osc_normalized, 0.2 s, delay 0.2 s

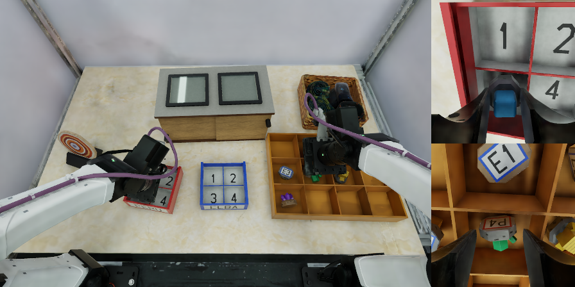R 291 -284 42, 39 1 -92, 4 -100 1, 52. L 227 215 36, 39 13 -91, -17 -96 -20, 34. Camera -5 -5 709, 50 2 -87, 0 -100 -2

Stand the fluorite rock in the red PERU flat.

[-0.003, 0.004, -0.004, 0.000, 0.000, 0.000, -0.21, 0.002, 0.002, 0.004, 0.000, 0.000, 0.000, 0.46]
